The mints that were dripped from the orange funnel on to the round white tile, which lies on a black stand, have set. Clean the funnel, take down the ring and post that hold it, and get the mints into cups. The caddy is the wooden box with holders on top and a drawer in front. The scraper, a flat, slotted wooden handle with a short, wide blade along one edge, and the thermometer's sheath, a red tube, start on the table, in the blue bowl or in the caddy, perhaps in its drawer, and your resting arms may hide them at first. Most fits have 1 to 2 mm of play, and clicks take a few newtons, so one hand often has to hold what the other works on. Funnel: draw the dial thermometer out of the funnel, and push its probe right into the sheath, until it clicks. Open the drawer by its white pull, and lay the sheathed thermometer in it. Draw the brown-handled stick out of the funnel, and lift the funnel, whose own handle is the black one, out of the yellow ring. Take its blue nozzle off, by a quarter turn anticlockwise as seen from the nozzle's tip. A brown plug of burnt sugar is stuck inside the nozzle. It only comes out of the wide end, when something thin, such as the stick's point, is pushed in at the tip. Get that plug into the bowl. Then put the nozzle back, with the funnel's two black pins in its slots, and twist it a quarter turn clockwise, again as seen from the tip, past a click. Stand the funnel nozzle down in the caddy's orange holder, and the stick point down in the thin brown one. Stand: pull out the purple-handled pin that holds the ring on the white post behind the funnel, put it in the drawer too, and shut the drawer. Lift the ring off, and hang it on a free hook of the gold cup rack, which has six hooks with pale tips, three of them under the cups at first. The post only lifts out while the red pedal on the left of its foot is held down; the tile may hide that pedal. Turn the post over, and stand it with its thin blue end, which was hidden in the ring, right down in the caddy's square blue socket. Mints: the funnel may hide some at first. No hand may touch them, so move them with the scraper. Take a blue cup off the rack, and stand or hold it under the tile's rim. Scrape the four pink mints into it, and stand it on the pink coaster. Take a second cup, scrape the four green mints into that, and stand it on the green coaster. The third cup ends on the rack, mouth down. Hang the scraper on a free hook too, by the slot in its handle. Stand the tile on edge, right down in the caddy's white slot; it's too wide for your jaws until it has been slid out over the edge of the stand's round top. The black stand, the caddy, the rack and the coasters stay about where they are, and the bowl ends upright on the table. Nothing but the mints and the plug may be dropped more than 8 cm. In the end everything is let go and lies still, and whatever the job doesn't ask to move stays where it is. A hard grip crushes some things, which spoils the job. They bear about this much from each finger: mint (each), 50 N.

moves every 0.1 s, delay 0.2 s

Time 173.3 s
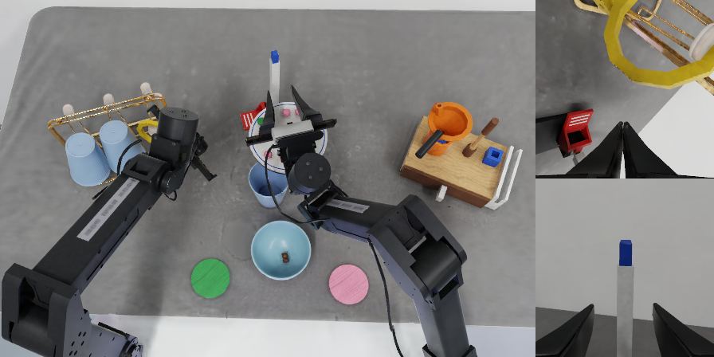C569 R501691369477482596597500523043 L459710359504572570445443561000

L520498520498519503500
L516500515498515503500
L514501514498513503500
L515501515498513502500
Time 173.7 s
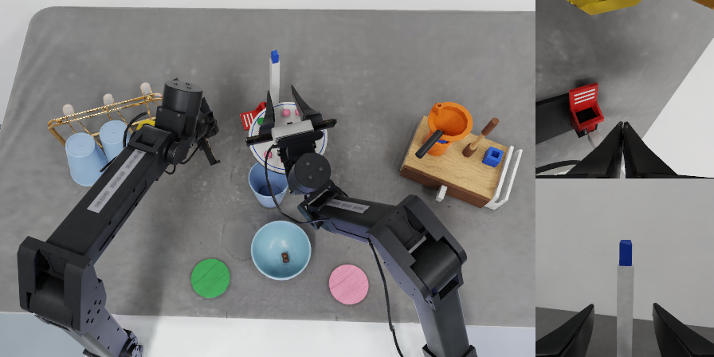C569 R501691369477482596597500523043 L467708367518573566463443574000

L518504517498517502500
L520506518498521503500
L521511516498523504500
L521515514498523504500
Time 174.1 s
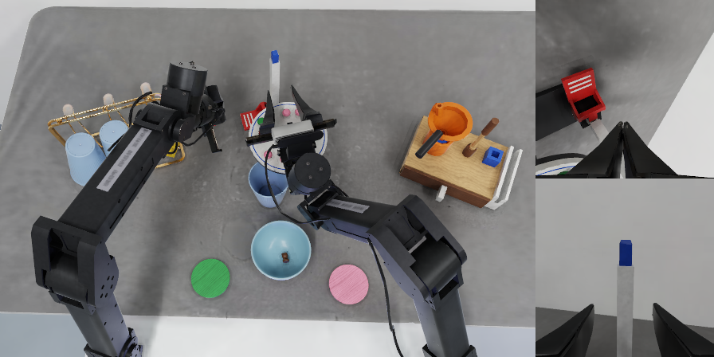C569 R501691369477482596597500523043 L473708373527575560478444580000

L520521509497523504500
L519525506497523504500
L511518502499515502500
L507517500499512502500
